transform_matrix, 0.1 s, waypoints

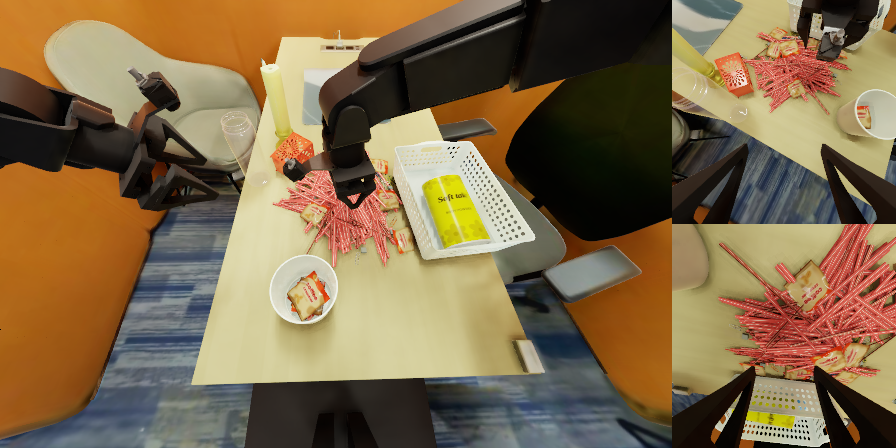R 493 -13 109, -3 -11 -99, 97 23 -5, 65. L 464 226 187, 29 -55 -79, -88 -47 1, 82. Base. Camera 221 24 444, 51 -2 -86, -2 -100 1
right matrix: -0.231 0.973 -0.027 0.493 0.968 0.227 -0.106 -0.013 -0.097 -0.051 -0.994 0.109; gripper: 0.065
left matrix: 0.374 -0.882 0.287 0.464 -0.692 -0.472 -0.546 0.226 0.617 0.005 -0.787 0.187; gripper: 0.082
base: 0.000 0.000 0.000

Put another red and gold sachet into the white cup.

right matrix: -0.146 0.989 -0.022 0.532 0.982 0.143 -0.122 -0.030 -0.118 -0.039 -0.992 0.105; gripper: 0.066
left matrix: 0.374 -0.882 0.287 0.463 -0.692 -0.471 -0.546 0.225 0.617 0.005 -0.787 0.187
